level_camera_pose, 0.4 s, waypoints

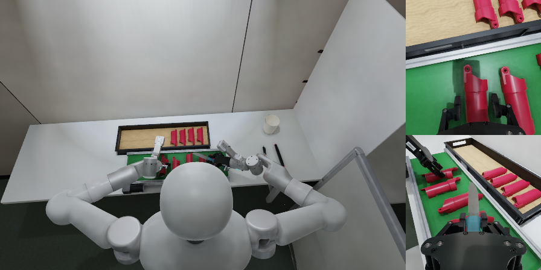R 46 1117 576, -78 49 38, 44 0 90, 23. L -208 1171 572, 6 87 49, 100 -3 -7, 48. Camera 1237, 1 84 55, 100 -1 0
R512779394422549538544500590023 L448793393506587549600497493048

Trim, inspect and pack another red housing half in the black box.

R512779394422549538544500590000 L448795394506587548600497493006
